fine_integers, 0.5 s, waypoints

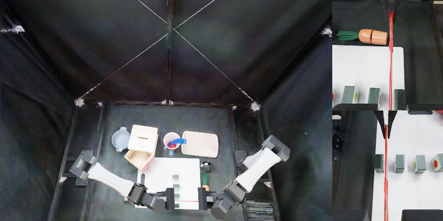R -185 -194 120, 0 64 -77, 100 -1 -1, 6. L -183 -23 99, 1 -75 -66, -100 -1 0, 4. Camera -237 0 1246, 44 -1 -90, 0 -100 1
-18530,-19373,12032,-18346,-18011,-6498,610,-18321,-2341,9891,17280,-17119,7772,382

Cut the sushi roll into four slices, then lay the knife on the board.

-18475,-19342,11803,-18358,-18031,-6547,0,-18461,-2290,9781,17242,-17128,7682,0
